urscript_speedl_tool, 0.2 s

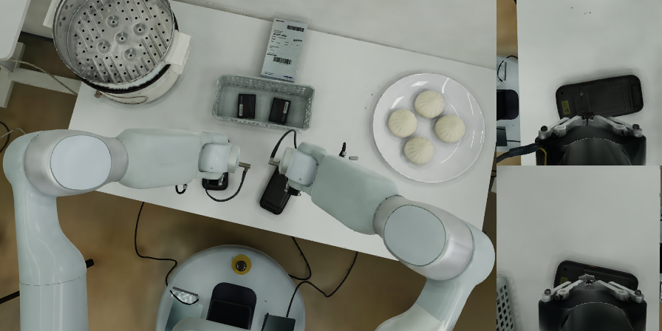R 114 1198 110, 0 100 0, -30 0 -95, 0. L -85 1198 134, -1 100 -1, 21 1 98, 0. Camera 1233, -1 99 13, 100 1 0

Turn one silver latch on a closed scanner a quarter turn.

speedl(in_tool([-0.001, -0.003, 0.002, 0.00, 0.00, 0.00]), a=5) # right
rq_move(255) # right
speedl(in_tool([-0.001, -0.001, 0.000, 0.00, 0.00, 0.00]), a=5) # left
rq_move(255) # left
